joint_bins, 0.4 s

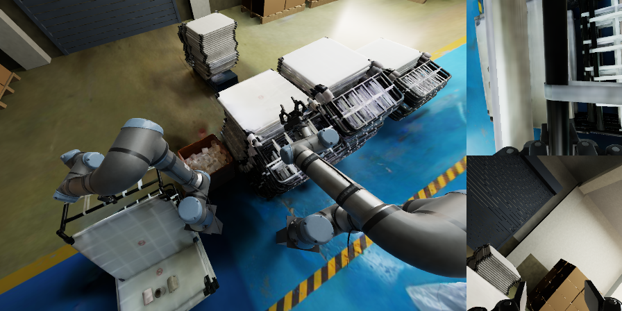R joints -59 -78 -124 -142 -86 133, 559 -134 1016, 86 44 26, 15 -71 69, 61. L joints 2 -102 -104 -81 115 -35, 0 755 757, -41 -29 -87, 73 47 -50, 21. Camera -116 -2 1587, 49 14 -86, 15 -99 -8

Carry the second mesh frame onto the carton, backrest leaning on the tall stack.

161 121 123 140 138 149 175 167 154 135 120 86 169 0
